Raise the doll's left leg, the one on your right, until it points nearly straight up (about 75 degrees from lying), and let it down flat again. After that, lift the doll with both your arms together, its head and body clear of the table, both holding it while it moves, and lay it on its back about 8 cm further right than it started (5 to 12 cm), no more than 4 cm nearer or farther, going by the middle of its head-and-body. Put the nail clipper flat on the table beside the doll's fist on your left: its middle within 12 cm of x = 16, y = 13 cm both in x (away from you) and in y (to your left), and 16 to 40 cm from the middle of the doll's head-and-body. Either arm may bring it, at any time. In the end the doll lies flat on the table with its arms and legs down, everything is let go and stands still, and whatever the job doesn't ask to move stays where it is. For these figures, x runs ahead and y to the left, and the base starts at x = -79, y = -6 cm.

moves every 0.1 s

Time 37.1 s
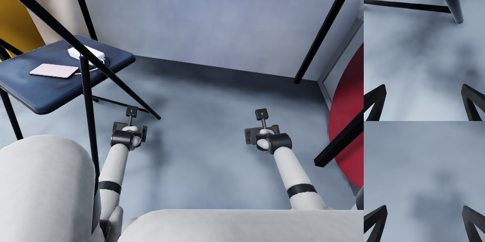C544 R589654387514565575598479499089e575602268 L446651390487564575598521499089e456602270

R495498494500498502500 L503498494501502499500 B500500502
R492496488499496503500 L505495488501503499500
R485496478498493506500 L510495476501506497500
R481497470497491507500 L513495469501508496500
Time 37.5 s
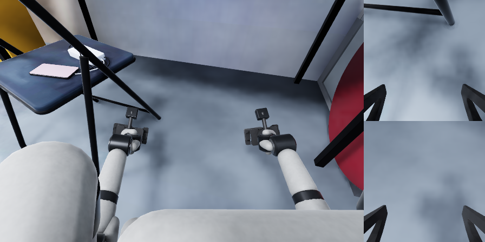C544 R584650382505565576599485506089e577603263 L450648385493562578598518495089e454603264

R483499473497492506500 L511498471501507497500
R484498474497492506500 L509498471501507497500
R481495472497491508500 L512493469502508496500
R482494472498492507500 L512493469502508497500
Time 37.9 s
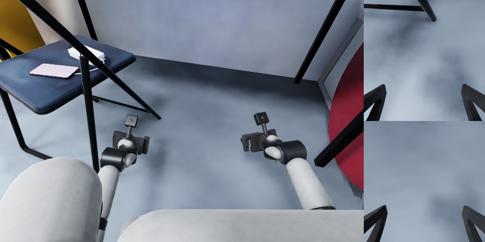C544 R575647372489566574598496519089e581604253 L455646373504561579598513485089e450605250

R483496470497492507500 L513495468501508497500
R480495469497491508500 L514493468502509496500
R482494471497491507500 L514492470502508496500
R481495471497491507500 L514495468501508496500
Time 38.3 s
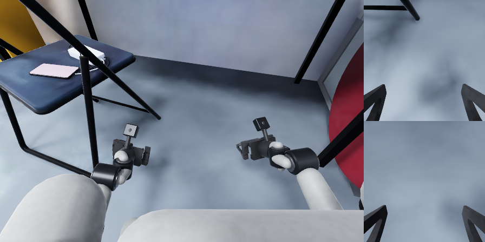C544 R567643362473566570595507531089e585603244 L460644360516558580597507476089e448604237

R480495470497491508500 L516493468502509496500
R481495471498491507500 L515493470502509497500
R483496474498492506500 L514495472502508497500
R486496479498493505500 L511495477502506497500
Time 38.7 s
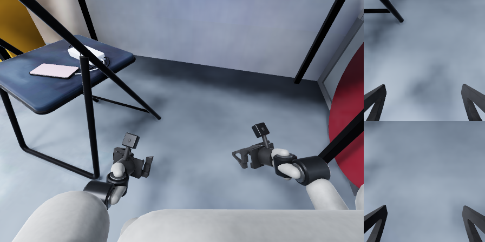C544 R559641352458564564589517542089e587602236 L465641349527554580594503466089e446601225

R489496483498495504500 L510496481501505497500
R492498486498496503500 L509496486501505498500e490491489
R493499488499496503500e509494493 L507495490501504499500e487490492
R496499491499497502500e510494496 L504496492501503500500
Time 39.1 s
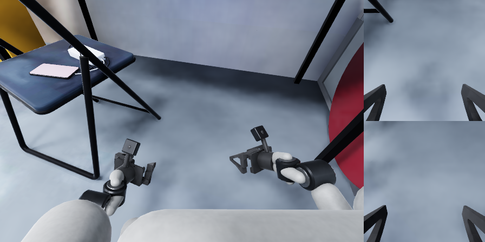C544 R555639346451563560585522547089e589601233 L468640343533552578592500461089e444598220

R498499494500498501500 L503496494
R498498495 L503496494501502500500
R497498494500499501500 L504495494e490493497
R496498494499498502500 L504496494501503499500e488491497
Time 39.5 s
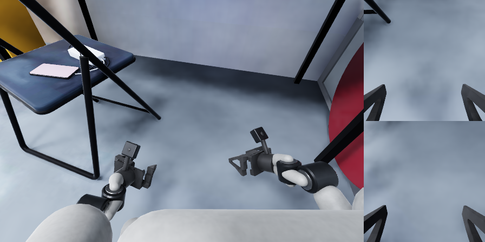C544 R553639344448562559584524549089e590600232 L469639341535551578591499459089e442596218

R497498494e509494498 L504496494
R498499496e508495499 L501497497
R502501499 L502497499
R503501501 L500497501
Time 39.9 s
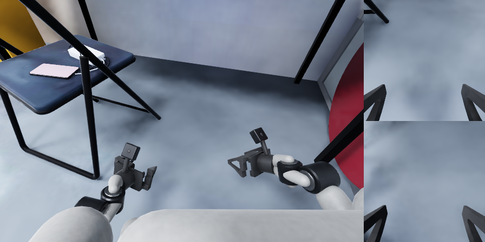C544 R552638343446562557583526550089e592599232 L469639339536551578591499459089e441595217

R503501501 L501497501
R503501501 L501497501
R502501500 L501497501
L501498501
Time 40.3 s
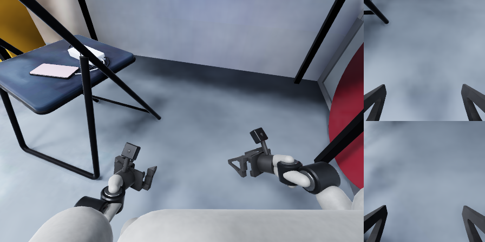C544 R552638343447562558583525550089e592598232 L470639339536551578591499458089e441595217

hold
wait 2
R501493500e501493500 L500493500e500493500
R501485500e501486500 L500486500e500486500
R501480501e500480500 L500480500e500480500
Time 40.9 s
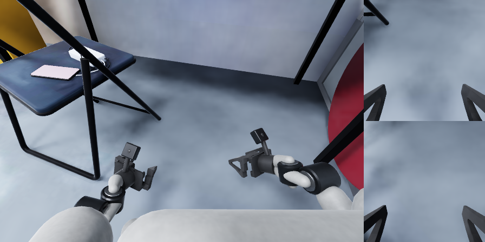C544 R553638343447562558583525549089e592597232 L470638339536551578591500458089e441594217

R499477501e500478500 L500478501e500478500
R498477500e500478500 L500477501e500478500
R499477500e500478500 L500478500e500478500
R499477500e500478500 L500478500e500478500
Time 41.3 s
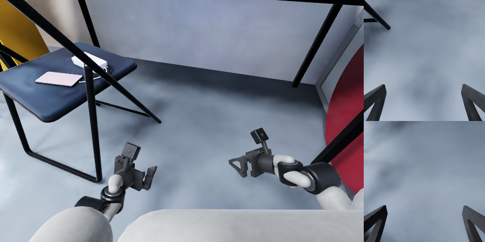C546 R551641341447562557583524551089e593601230 L468641336535551579591500460089e441597213

R499477501e500478500 L500478500e500478500
R499477500e500478500 L500478500e500477500
R499477500e500478500 L500478500e500477500
R498477500e500478500 L500478500e500478500
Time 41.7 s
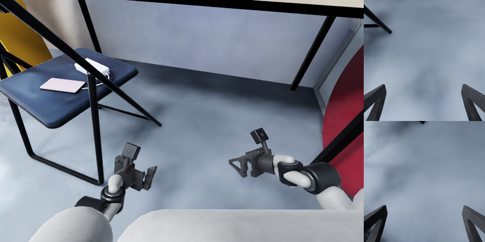C546 R551639334448562558583524549089e590599223 L467640331536551578591500458089e438596208

R499477500e500478500 L500478500e500478500
R499477500e500478500 L500478500e500478500
R499477500e500478500 L500478500e500478500
R499477500e500478500 L500478500e500478500
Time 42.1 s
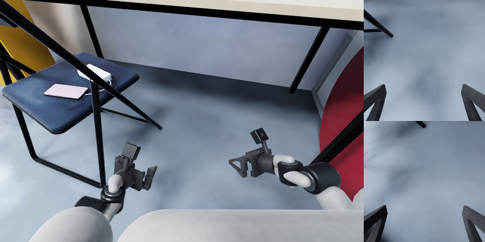C545 R550637340447562557583524550089e591597229 L467638336535551578591500459089e440594213

R499477500e500478500 L500478500e500478500
R499477500e500478500 L500478500e500477500
R499477500e500478500 L500478500e500477500
R499477500e500478500 L500478500e500477500
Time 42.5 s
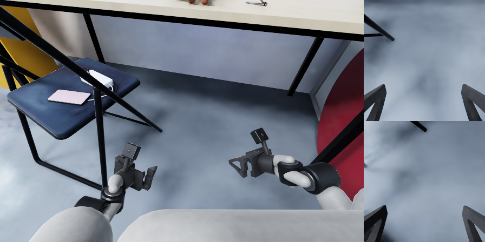C546 R555641342447562557583524550089e595601231 L472641337535551578591500459089e444597215

R498477500e500478500 L500478500e500478500
R499477500e500478500 L500478500e500478500
R499477501e500478500 L500478500e500478500
R499477500e500478500 L500478500e500478500
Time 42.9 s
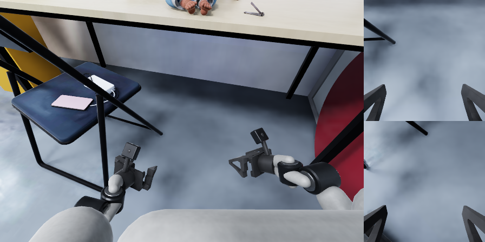C545 R553638343447562558583524550089e593598232 L470638339536551578591500459089e441594216

R499478500e500478500 L500478500e500478500
R498478500e500478500 L500478500e500478500
R499477500e500478500 L500478500e500478500
R499477500e500478500 L500478500e500478500
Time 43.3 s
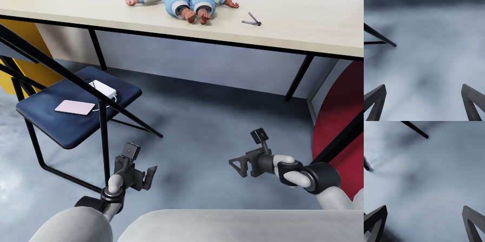C545 R552636342446562557582524551089e593596231 L468637336535551579592500460089e442593213

R499477500e500478500 L500478500e500477500
R498477500e500478500 L500478500e500477500
R499477500e500478500 L500478500e500478500
R499478500e500478500 L500478500e500478500
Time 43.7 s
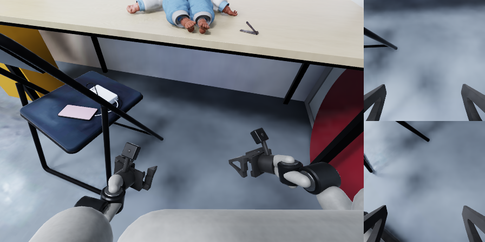C545 R552638343447562558583524550089e592598232 L469638338535551578591500459089e440595216

R499478500e500478500 L500478500e500478500
R499477500e500478500 L500478500e500478500
R499477500e500478500 L500478500e500478500
R499478500e500478500 L500478500e500477500
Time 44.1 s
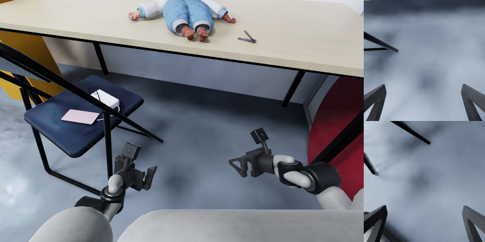C546 R553640340447562557583524551089e594600230 L469640336535551579592500460089e442596213

R499477500e500478500 L500478500e500477500
R499477500e500478500 L500478500e500477500
R498478500e500478500 L500478500e500478500
R498478500e500478500 L500478500e500478500
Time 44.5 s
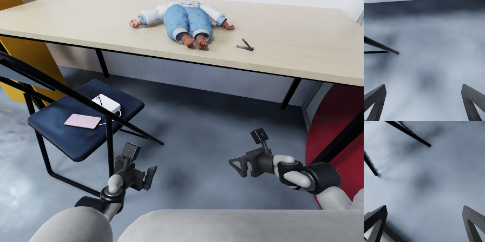C545 R549639343447562557583524550089e590599232 L466639339535551578591500459089e438595216

R499478500e500478499 L500478500e500478500
R499477500e500478499 L500478500e500478500
R499477500e500478499 L500478500e500478500
R499478500e500478500 L500478500e500478500
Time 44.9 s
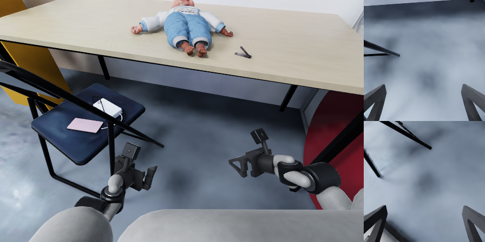C546 R554642339447562557583524551089e595602228 L471643334535551578591500460089e443599211

R499478500e500478500 L500478500e500478500
R499477500e500478500 L500478500e500478500
R499477500e500478499 L500478500e500478500
R499478500e500478499 L500478500e500478500
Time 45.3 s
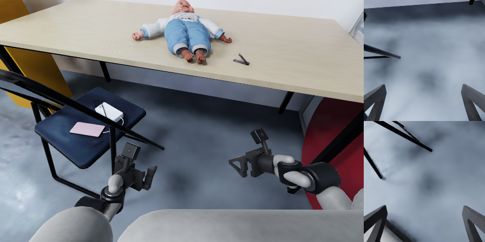C546 R549639341447562557583524551089e590599230 L466640336535551578591500460089e439596213

R499478499e500478500 L500478500e500477500
R499478500e500478500 L499478500e500477500
R499477500e500478500 L500478500e500478500
R499477500e500478500 L500477500e500478500
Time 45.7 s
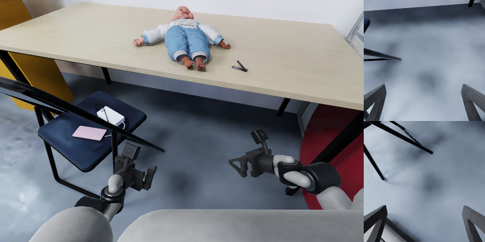C546 R553641340447562558583524550089e593601229 L469642336536551578591500459089e441598213

R498478500e500478500 L500477500e500478500
R499477500e500478500 L500478500e500477500
R499478500e500478500 L500478500e500477500
R499478500e500478500 L500478500e500478500
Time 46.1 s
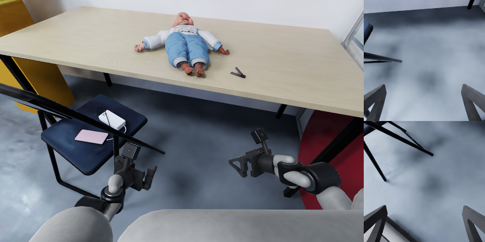C546 R553639340446562557582524551089e595599229 L470639334534551579592500460089e444596211

R499477500e500478500 L500478500e500478500
R499478500e500478499 L500478500e500478500
R499484500e500484500 L500484500e500484500
R499490500e500491500 L500491500e500491500
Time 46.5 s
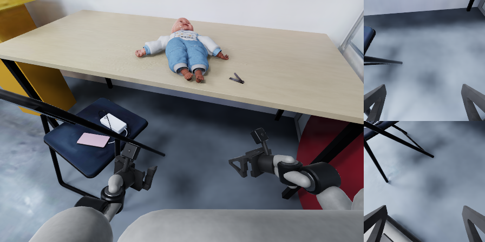C545 R552639342447562557583524550089e593599231 L469639337535551578591500459089e441596215

R499496500e500496499 L500496500e500496500
R499498500e500498500 L500498500e500497500
Re500498499 Le500498500
Re500498499 Le500498500
hold
R500498500
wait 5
R499492500e500491500 L500492500e500492500
R500485500e500484500 L500485500e500485500
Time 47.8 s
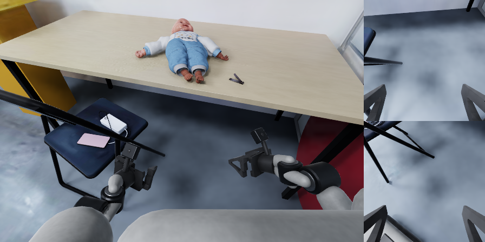C546 R552639339446562557583525551089e594599229 L469639334535551578591499459089e442595212

R500480500e500479499 L500480500e500479500
R500478500e500478499 L500478500e500478500
R500478500e500478500 L500478500e500478500
R500478500e500478500 L500478500e500478500
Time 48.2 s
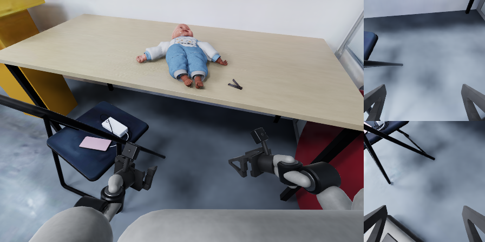C545 R552638341447562557583525550089e593598231 L469638337535551578591499459089e441594214

R500478500e500478499 L500478500e500478500
R501478500e500478499 L500478500e500478500
R500478500e500478500 L500478500e500478500
R500478500e500478500 L500478500e500478500
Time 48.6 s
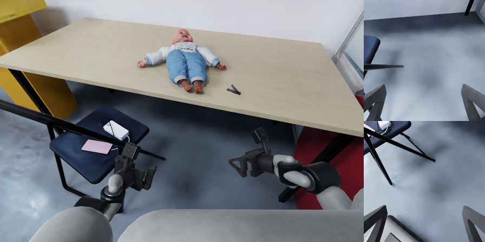C546 R553641340446562557583525551089e595601229 L470642336535551578591499459089e443598213

R500478500e500478500 L500478500e500478500
R500478500e500478500 L500478500e500478500
R501478500e500478500 L500478500e500478500
R501478500e500478500 L500478500e500478500
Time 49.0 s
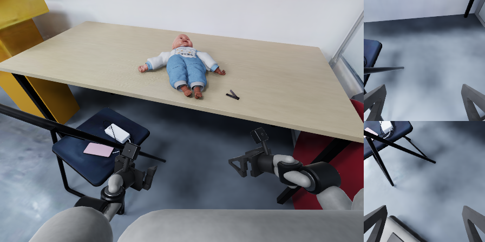C545 R549638342446562557582525551089e591598231 L467638337535551579592499460089e439594214

R500478500e500477500 L500477500e500478500
R500478500e500477499 L500478500e500477500
R500478500e500478499 L500478500e500477500
R501479500e500478499 L500479500e500478500
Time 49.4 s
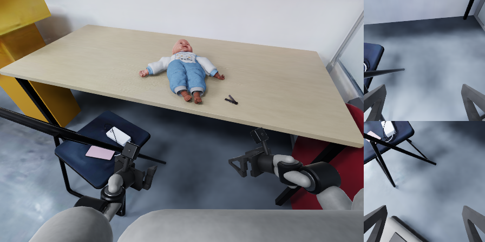C545 R553639342446562557582525551089e595599232 L470640337535551579592500460089e443596214

R501479500e500478500 L500479500e500478500
R500479500e500478500 L500479500e500478500
R500479500e500478499 L500478500e500478500
R501479500e500478499 L500478500e500478500
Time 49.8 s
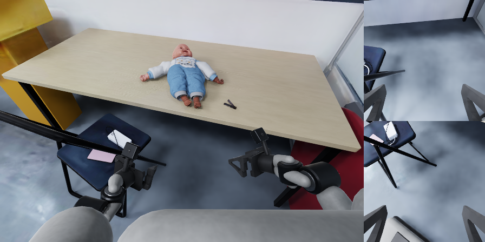C545 R551637342447562558583525550089e592597231 L468637338536551578591500458089e440594215

R501479500e500478500 L500478500e500478500
R501478500e500478500 L500478500e500478500
R500478500e500478500 L500478500e500478500
R500478500e500478500 L500478500e500478500
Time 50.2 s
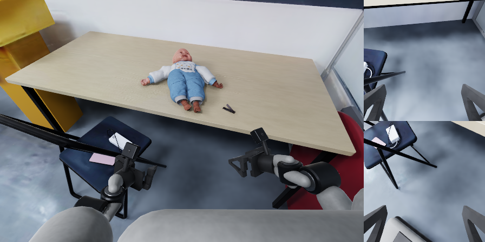C545 R551639342447562557583525550089e592599231 L468639338536551578591500459089e440596215

R500478500e500478499 L500478500e500478500
R500478500e500478500 L500478500e500478500
R501478500e500477500 L500478500e500478500
R501478500e500477499 L500478500e500477500
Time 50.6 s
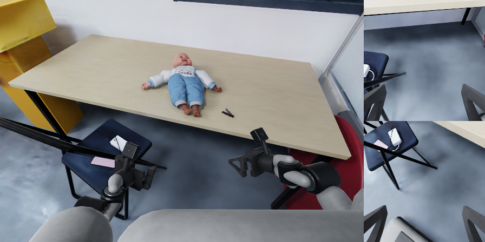C546 R552639339447562558583525550089e593599228 L469639335536551578591500459089e441595212

R500478500e500477500 L500478500e500477500
R500479500e500478500 L500478500e500478500
R501479500e500478500 L500478500e500478500
R501479500e500478500 L500478500e500478500
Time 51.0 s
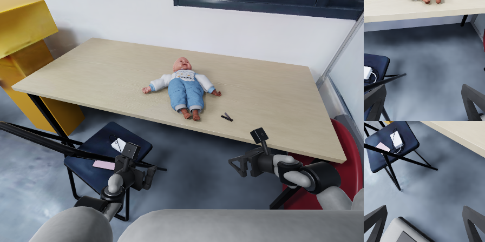C545 R550639341447562557583525550089e591599230 L467640336535551578591500459089e439596214

R501479500e500478500 L500478500e500478500
R501479500e500478499 L500478500e500478500
R500479500e500478500 L500478500e500478500
R500479500e500478499 L500478500e500478500
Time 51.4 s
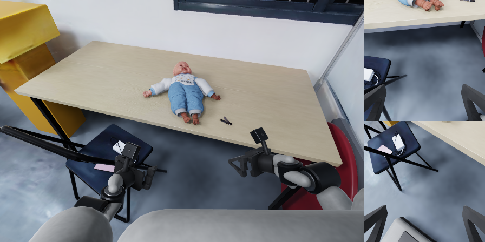C546 R551638339446562557582525551089e593599228 L469639334535551579591500460089e441595211

R501484500e500483500 L500483500e500483500
R501490500e500490500 L500490500e500490500
R500496500e500495499 L500495500e500495500
Re500497499 L500498500e500497500
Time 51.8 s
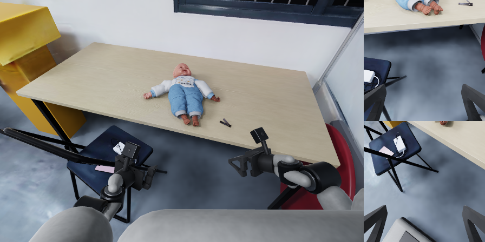C546 R552640341447562558583525550089e593600230 L469640337536551578591499459089e441597214

Re500497499 Le500497500
Re499497499 Le501497500
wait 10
B505502500
B510503500
B514504500
B517505500
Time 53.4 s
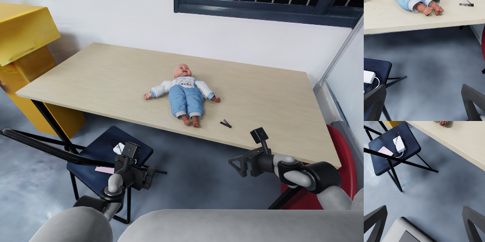C545 R549638342446562557583525550089e590599232 L466638338536551578591499459089e438595215

B518505500
B518505500
B518506500
B518506500
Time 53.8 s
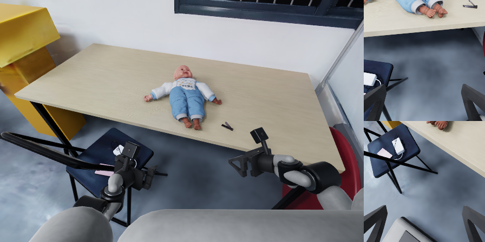C545 R550638342446562557582525551089e593598232 L468638337535551579592499460089e441595214

B518506500
B518506500
B518505499
B518505500
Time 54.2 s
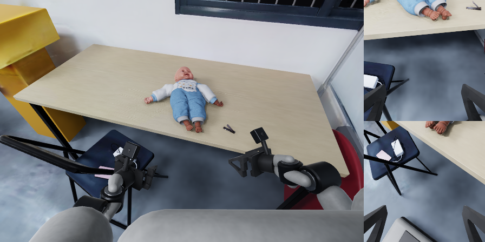C546 R551638343447562558583525550089e592599232 L469639339536551578591499458089e439595217

B518505500
B519505500
B519506500
B519506500
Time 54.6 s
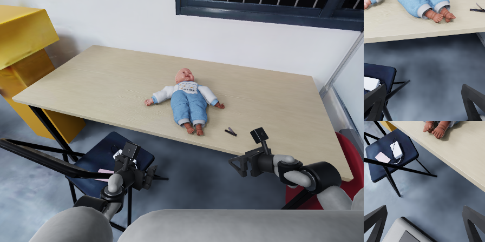C546 R549645339446562557582525551089e591605229 L467645335535551579591499459089e439602212

B518506500
B518506500
B518505500
B518505500
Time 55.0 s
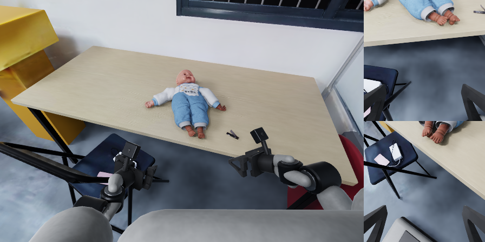C546 R553643341447562557583525550089e594603230 L471643337536551578591499458089e442600215

B518505500
B518506500
B518506500
B518506500
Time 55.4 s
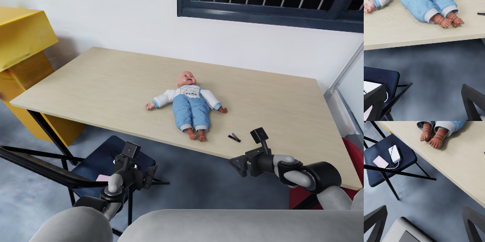C545 R549642340446562557583525550089e591603230 L467642336536551578591499459089e439599214

B518505500
B518505500
B518505500
B518506500
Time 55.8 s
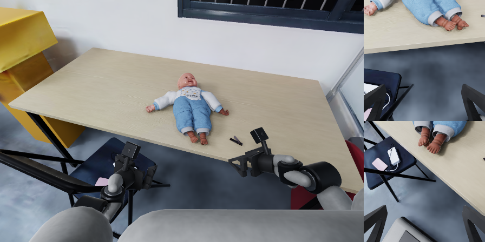C546 R553640341446562557582525551089e595601230 L470640336535551579591499460089e443597213

B518506500
B518506500
B518505500
B518505500
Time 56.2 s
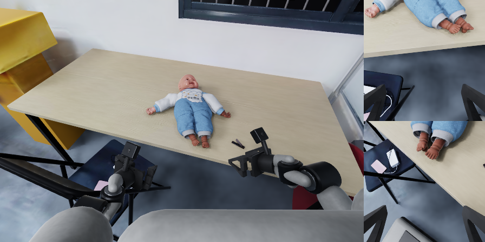C546 R555639341447562557583525550089e597600230 L473640337536551578591499459089e444597215

B518505500
B519506500
B519506500
B519506500
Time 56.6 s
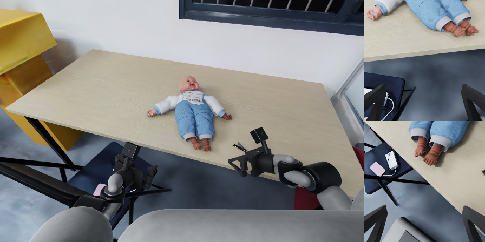C546 R551639340446562557583525550089e593600229 L469639336536551578591499459089e440596213

B514504500
B508503500
hold
hold
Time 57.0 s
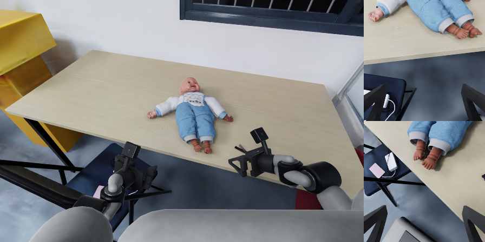C546 R551641340446562557582525551089e593602230 L469641336535551579591499459089e441598213

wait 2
R497502503502502500491
R493506507503504499491
R487513514506509498485
R483517521509514496491
